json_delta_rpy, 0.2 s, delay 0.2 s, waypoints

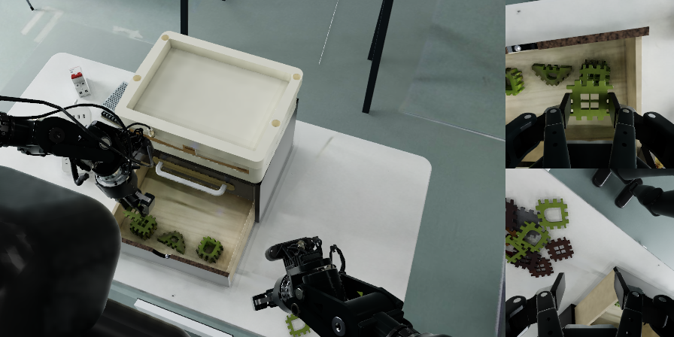R 271 -188 129, 10 27 -96, -60 78 16, 62. L 349 179 138, 0 -7 -100, 10 99 -7, 47. Camera 7 -235 1115, 47 17 -86, 35 -94 0

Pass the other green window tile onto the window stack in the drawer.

{"right": {"position": {"x": -5.8, "y": -42.2, "z": -27.0}, "rotation": {"roll": -12.4, "pitch": 0.7, "yaw": 0.8}}, "left": {"position": {"x": -0.1, "y": 3.9, "z": -48.2}, "rotation": {"roll": 2.8, "pitch": 0.6, "yaw": -2.3}, "grip": 0.42}}
